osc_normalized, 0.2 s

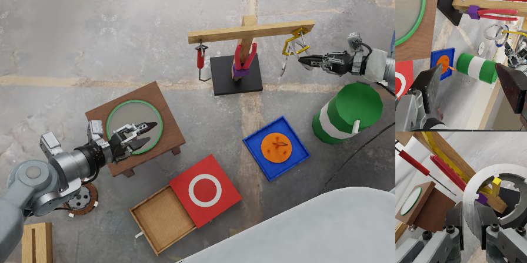R 411 -409 241, 59 74 -32, 46 -63 -62, 14. L 374 46 297, 17 -83 -53, 22 -49 84, 59. Camera 123 30 1200, 22 -10 -97, -40 -92 0

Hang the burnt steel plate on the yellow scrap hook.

[-0.002, -0.003, -0.035, 0.000, 0.000, 0.000, 1.00, 0.000, 0.000, 0.000, 0.000, 0.000, 0.000, -0.19]
